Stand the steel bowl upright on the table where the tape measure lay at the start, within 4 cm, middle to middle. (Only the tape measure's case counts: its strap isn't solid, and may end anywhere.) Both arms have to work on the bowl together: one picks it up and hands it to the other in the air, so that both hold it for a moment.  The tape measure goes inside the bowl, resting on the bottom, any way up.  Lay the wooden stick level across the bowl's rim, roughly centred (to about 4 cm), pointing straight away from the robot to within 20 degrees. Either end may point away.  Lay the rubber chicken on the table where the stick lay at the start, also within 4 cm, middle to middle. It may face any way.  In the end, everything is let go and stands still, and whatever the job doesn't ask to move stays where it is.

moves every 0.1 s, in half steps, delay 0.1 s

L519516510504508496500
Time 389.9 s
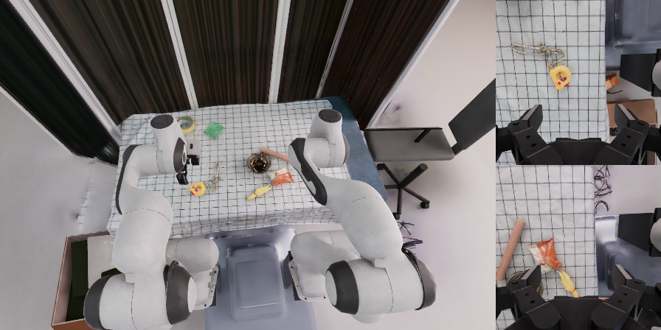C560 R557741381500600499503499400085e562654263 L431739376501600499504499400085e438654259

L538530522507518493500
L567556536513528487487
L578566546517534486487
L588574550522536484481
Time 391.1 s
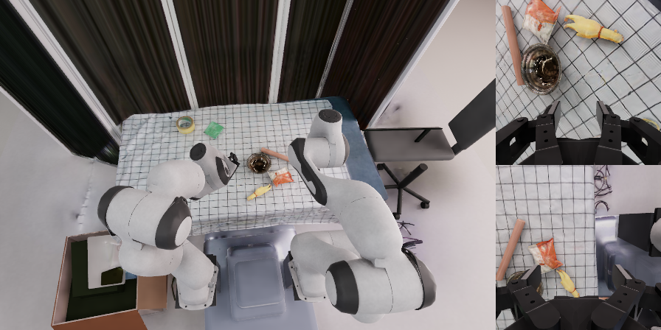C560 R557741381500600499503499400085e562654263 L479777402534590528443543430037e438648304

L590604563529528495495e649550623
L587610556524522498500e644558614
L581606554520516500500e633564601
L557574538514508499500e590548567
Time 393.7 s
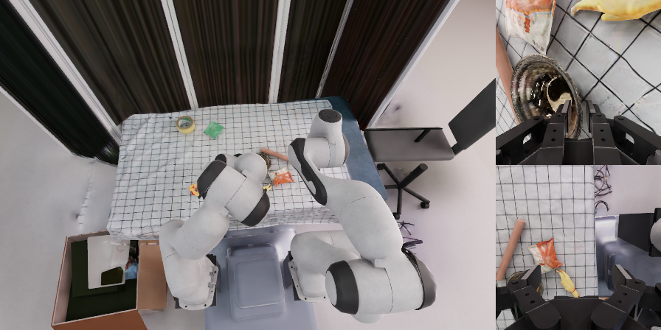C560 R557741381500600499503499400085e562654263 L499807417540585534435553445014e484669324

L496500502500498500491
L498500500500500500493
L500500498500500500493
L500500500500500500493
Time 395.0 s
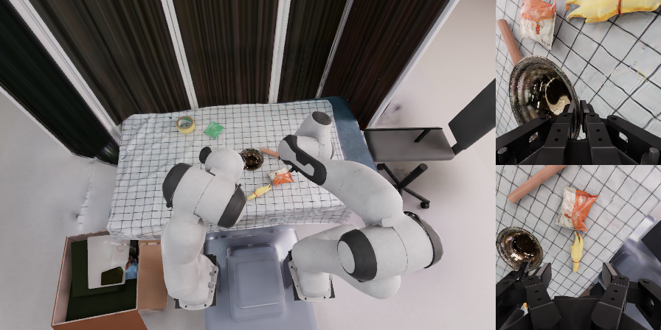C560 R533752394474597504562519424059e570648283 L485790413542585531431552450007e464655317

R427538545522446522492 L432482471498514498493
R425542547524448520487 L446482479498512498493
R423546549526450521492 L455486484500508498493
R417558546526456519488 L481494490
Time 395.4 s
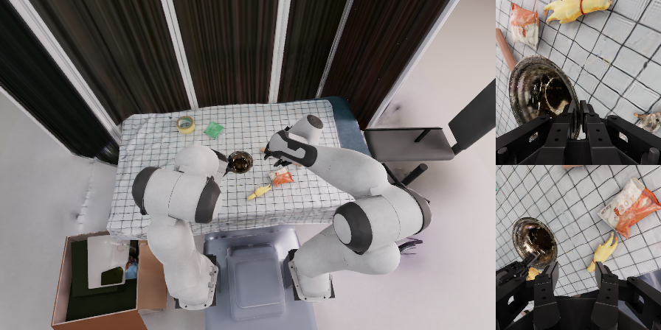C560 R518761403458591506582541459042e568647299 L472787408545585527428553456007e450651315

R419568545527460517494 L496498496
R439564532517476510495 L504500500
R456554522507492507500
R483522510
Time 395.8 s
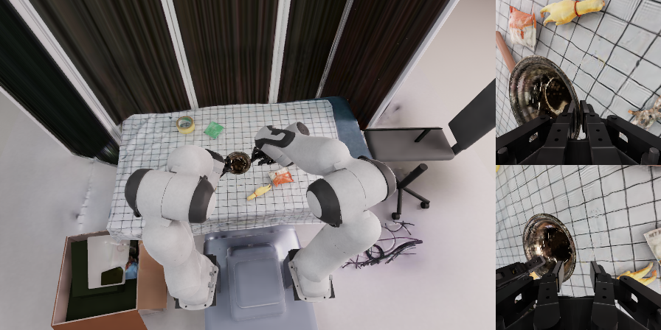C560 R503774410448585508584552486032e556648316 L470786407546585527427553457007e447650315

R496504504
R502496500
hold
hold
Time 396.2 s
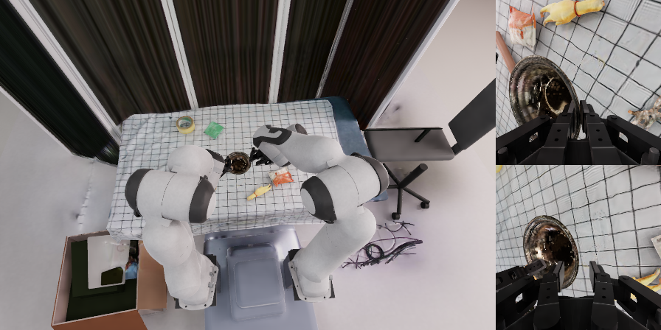C560 R501776411447584509583554487032e552649319 L471786407546585527427553457007e447650315

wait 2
R490516503
R480532504
R473542506
R473538508
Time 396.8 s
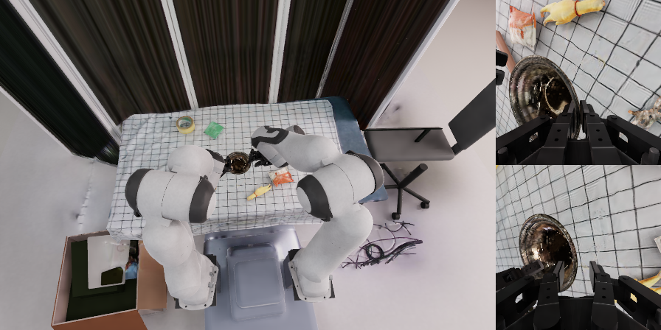C560 R499780411447585508584553487032e550650321 L470786407546585527427553457007e447650315

R477528508
R479530508
R487522505500500500469
R494508503500500500469
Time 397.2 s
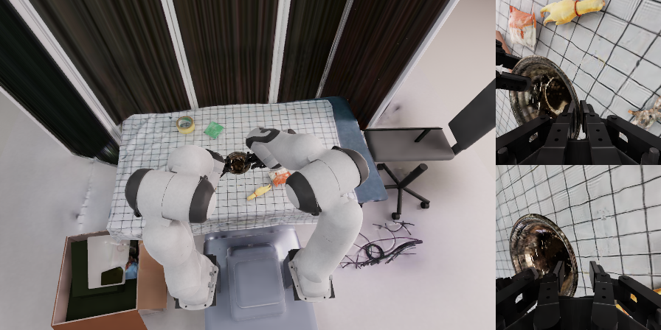C560 R495786412448585508584553487030e544653325 L470786407546585527427553457007e447650315

R498496502500500500473
R500498500500500500482
R500502500500500500492
R500500500500500500493
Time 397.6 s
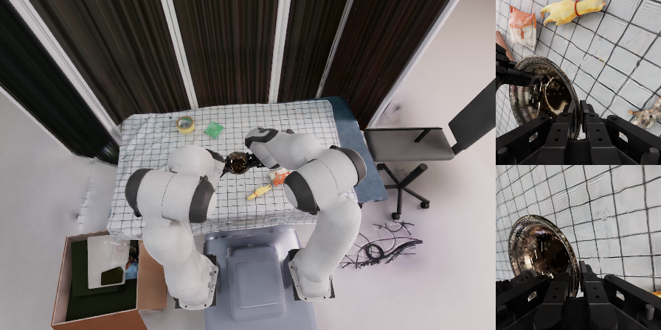C560 R495786412448585508584553486007e543653326 L471786407546585527427553457007e447650315

R500500500500500500493
L498498500500500500525
L498498500500500500525
L498498500500500500524
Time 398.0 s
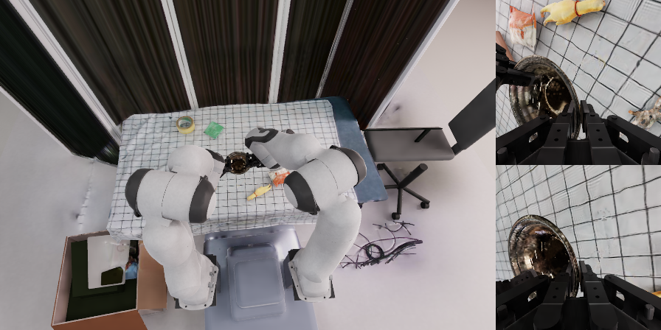C560 R495786412448585508584553486007e543653326 L470786407545585527427553457017e446650314

L500498498500500500515
L489474489500500500505
L476452482
L458436474492490499500
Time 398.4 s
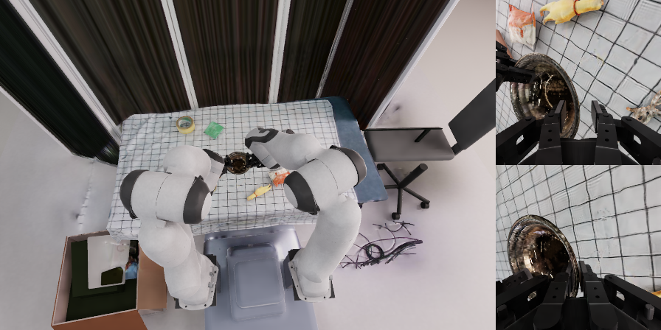C560 R495786412448585508584553486007e543653326 L468781406545585528427553457031e438649310

L443442468484480500500
L441468468471462505507e467496425
L443480470463448507507e508494440
L444500473461444508512
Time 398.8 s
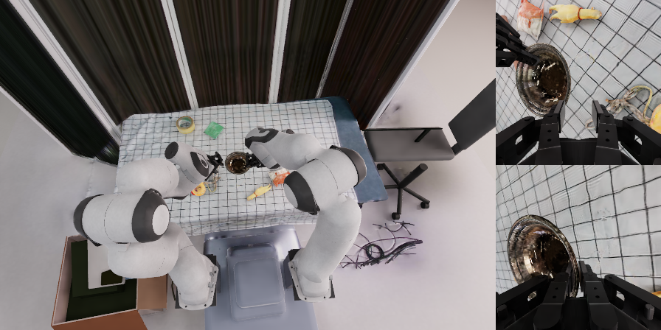C560 R495786412448585508584553486007e543653326 L457774401538589523441543432038e422648299

L448508475463442511506
L452516479469444513514
L456518482471444511508
L454522482475444514517
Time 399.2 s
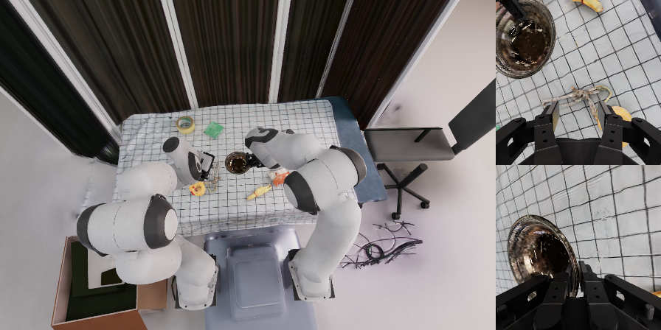C560 R495786412448585508584553486007e543653326 L446777397524596514477520405054e427647296

L452522481477444514510
L456528482478442516520
L456534482478440516516
L457556486482444518518
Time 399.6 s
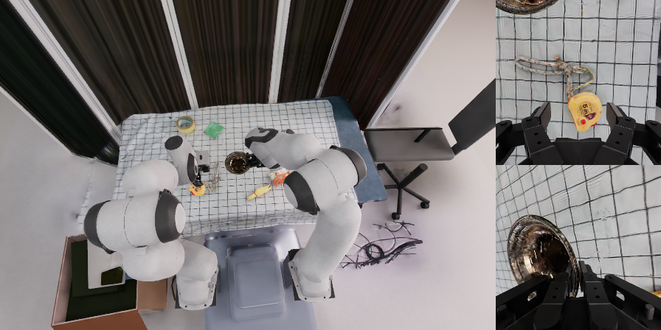C560 R495786412448585508584553486007e543653326 L437781393512599506514505401070e430647299

L457574486486448519510
L477578492493468513509
L492568499497488506500
L502532502
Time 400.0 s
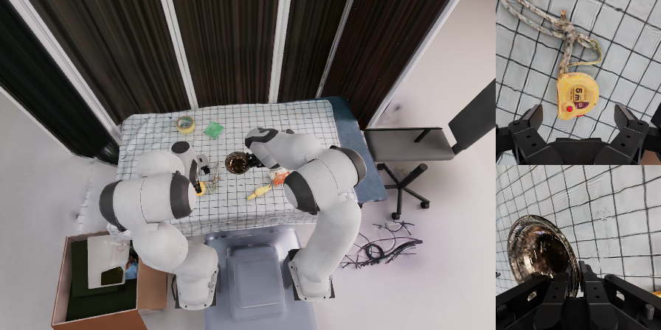C560 R495786412448585508584553486007e543653326 L430796390500600499543499410084e434648312

L500508502
L502494502
hold
hold
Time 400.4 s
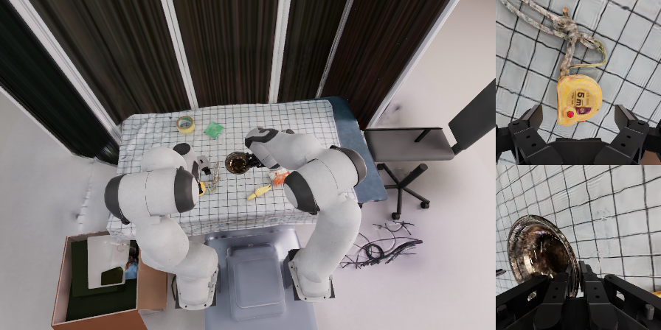C560 R495786412448585508584553486007e543653326 L430798391500600500544500410085e435650316

hold
L500508498
L500512498
L500514500
L502512500
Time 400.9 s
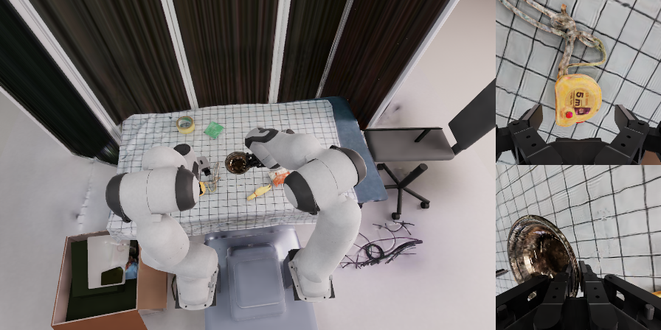C560 R495786412448585508584553486007e543653326 L429800390500600499544499410085e436650318

L502514500
L502512500
L502514500
L502512502
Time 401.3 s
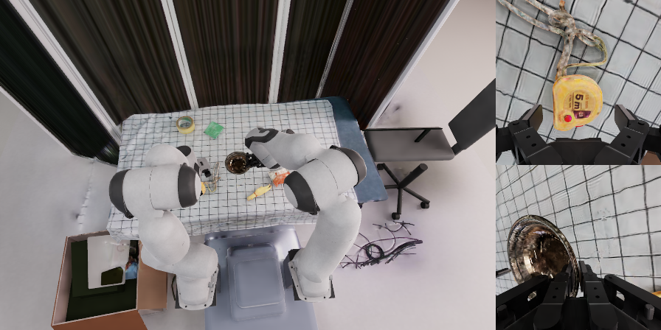C560 R495786412448585508584553486007e543653326 L429803390500600499544499410085e437651320

L502512502
L500514502
L502514502
L500514500
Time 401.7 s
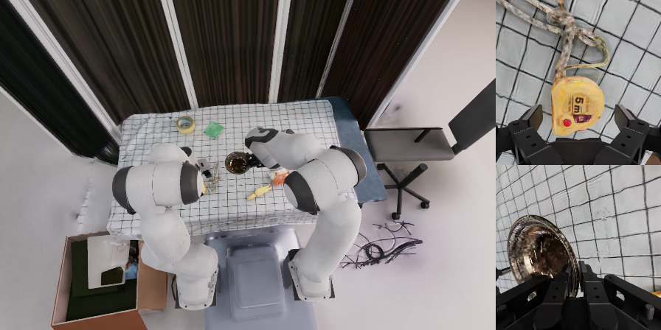C560 R495786412448585508584553486007e543653326 L429805390500600499544499410085e437652323

L502512502
L500512502
L500512502
L500508502502500500460
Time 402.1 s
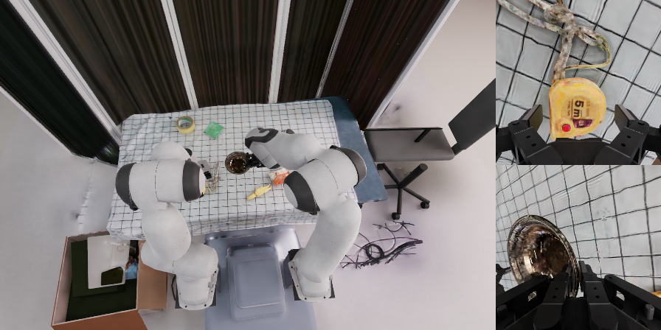C560 R495786412448585508584553486007e543653326 L429808390500600499544499410085e438653326

L502502502502500500460
L502500500500500500460
L502500498500500500460
L502502498500500500460
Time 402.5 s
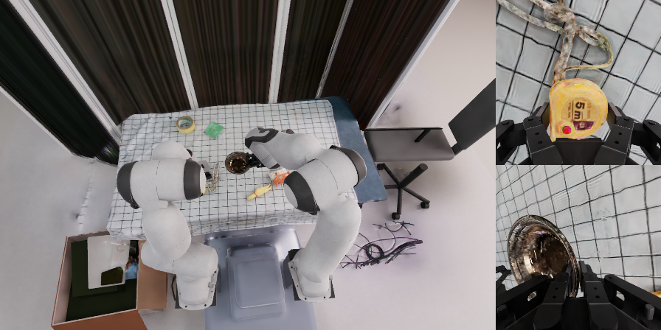C560 R495786412448585508584553486007e543653326 L429808390500600500544500410064e438653327

L502502500500500500460
L498474498500500500460
L496448498
L465418493
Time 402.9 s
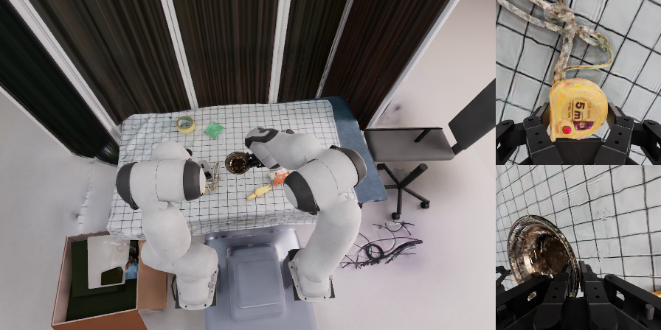C560 R495786412448585508584553486007e543653326 L429806390500600500544500410064e437652324

L433412486
L398440478
L390464477
L409486483
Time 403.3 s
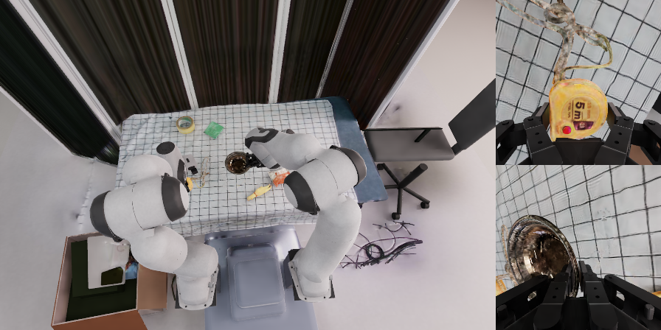C560 R495786412448585508584553486007e543653326 L410791387500600500544500410064e430648307

L432486492
L474488498
L494494497
L504498498
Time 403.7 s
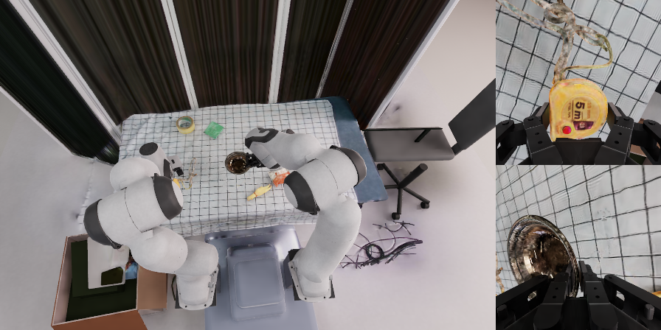C560 R495786412448585508584553486007e543653326 L402789386500600500544500410064e428648305

hold
hold
hold
hold
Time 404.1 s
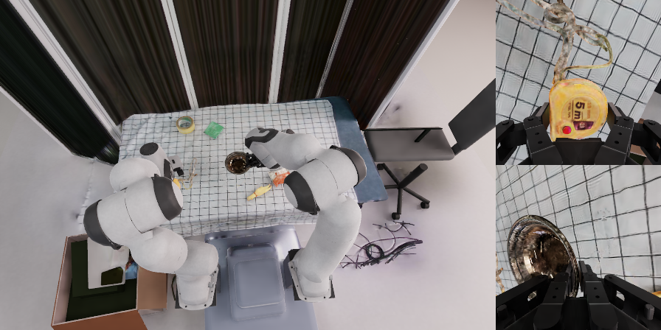C560 R495786412448585508584553486007e543653326 L402789386500600500544500410064e428647305

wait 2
R475504490
R450506477500502500493
R415512462502504498493
R404514457502506498493
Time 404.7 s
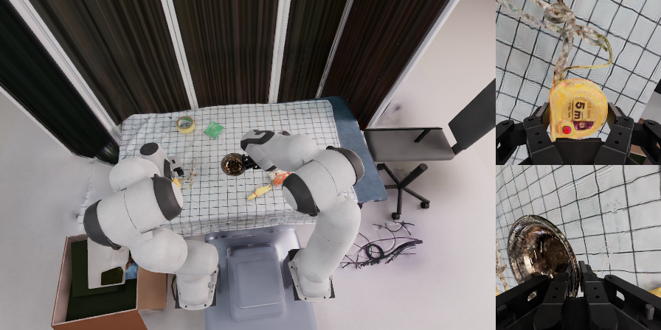C560 R487787409447585508583553486007e541653325 L402789386500600500544500410064e428647304

R398514454500506500493
R399514458500506500493
R399514458500508498493
R396514456502508498493
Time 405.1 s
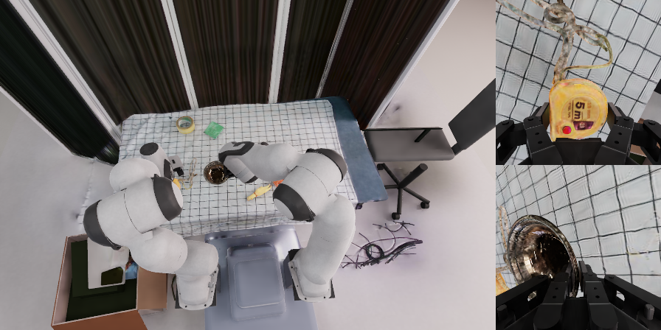C560 R466789398448585510583553483007e533656324 L402789386500600500544500410064e428647304

R396518456502506500493
R401524459500506500493
R436554476
R461574488
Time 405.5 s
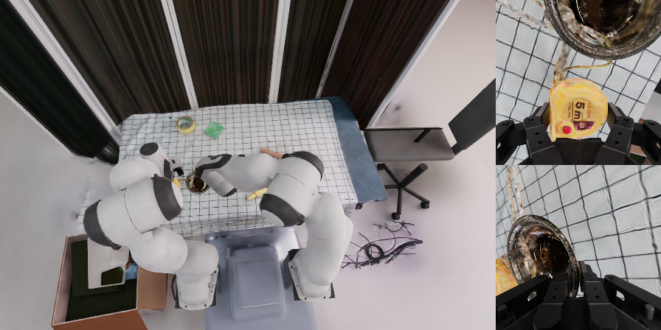C560 R445794389448585512583553480007e522661324 L402789386500600500544500410064e428647304

R490572501
R495548506
R498518502
R500508500
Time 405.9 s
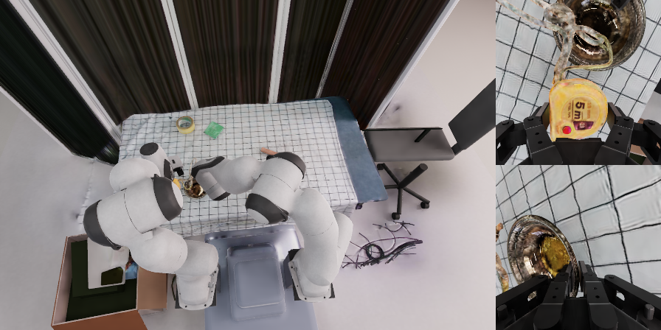C560 R442807388449585512583553480007e514668328 L402789386500600500544500410064e428647304

R500504500500502500525
R500502502500502500525
R500502500500500500523
R502504500500500500514
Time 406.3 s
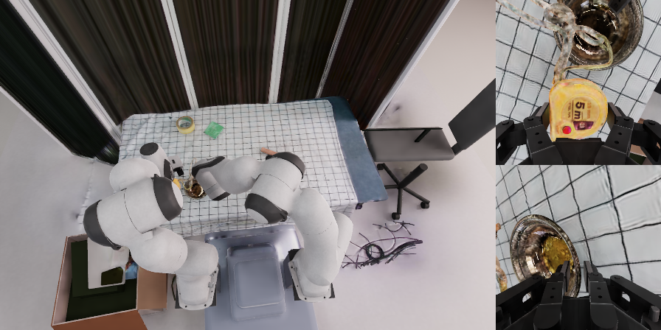C560 R442807388449585513582553479028e513669328 L402789386500600500544500410064e428647304

R502504500
hold
hold
hold
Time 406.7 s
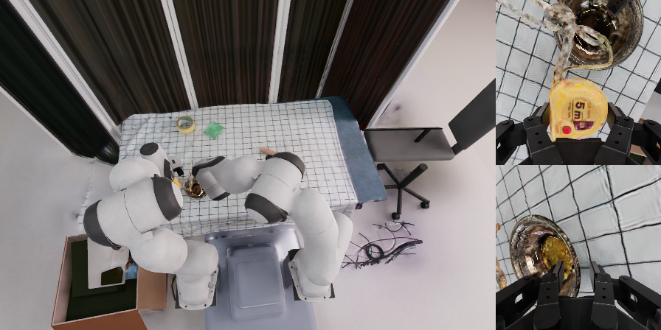C560 R442807388449585513582553479032e515667328 L402789386500600500544500410064e428647304

R514480497
R527458494
R551424489502498498500
R564408486
R588430508507484489500 L528502505
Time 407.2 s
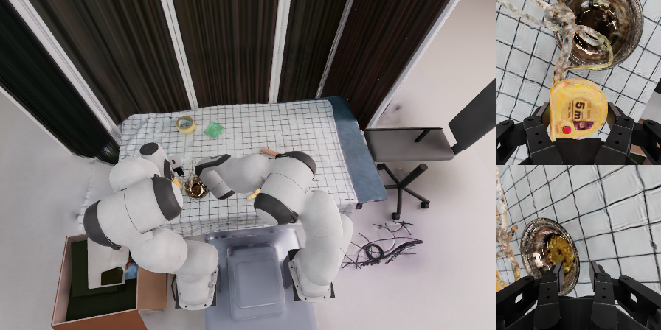C560 R448797387449585514583553480032e521662325 L402789386500600500544500410064e428647304

R605460536512468481500 L553502509
R615494559510462477506 L593504517
R609498563512460477506 L607504520
R603496562512458477507 L601516518
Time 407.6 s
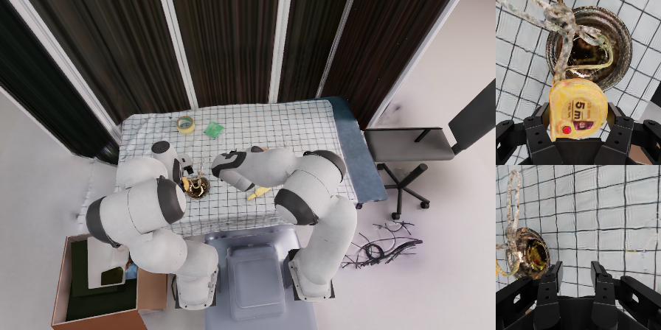C560 R470790396458590511591542506037e535654322 L415789388500600500544500410063e430647305

R603496558512458477500 L585526514
R607498562508458477505 L541550508
R606496564508456477500 L516564505
R602496564506456478505 L498558504
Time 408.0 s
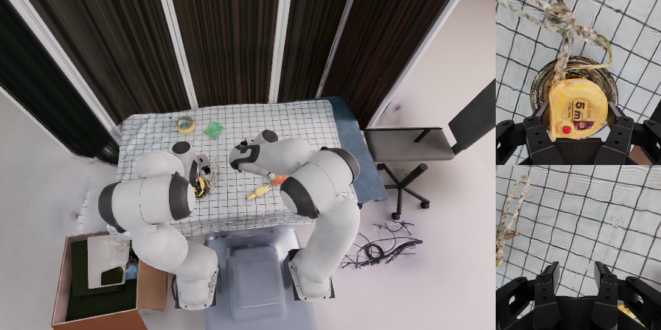C560 R495789412472596507588522543045e541654326 L430798390500600499544500410063e435649313

R602500564506456478500 L499544506
R604502564504454478507 L505528507
R602500566502454478500 L502530504
R602498566500456480506 L500522502
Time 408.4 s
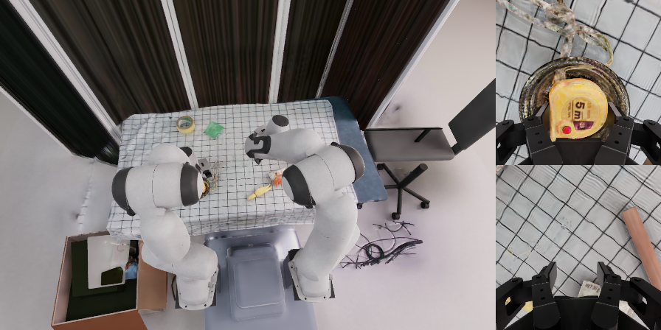C560 R515789424484599504573509568051e543655331 L430805390500600500544500410063e438651322

R604500566500456480500 L498512502
R593524559498458482506 L500502502500500500514
R581546552498464484500 L500502502500500500511
R543562530499480492500 L500502502500500500511
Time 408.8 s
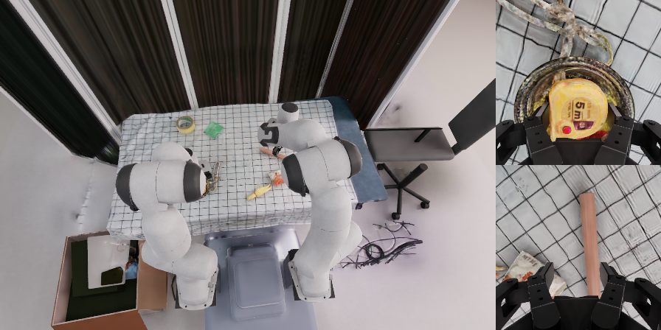C560 R536791437497600500548501588057e544660340 L430807390500600500544500410066e439653325

R515560513500492496500 L500502500500498500505
R494530501 L500484498
R496506502 L500466498
R500492502 L498442498
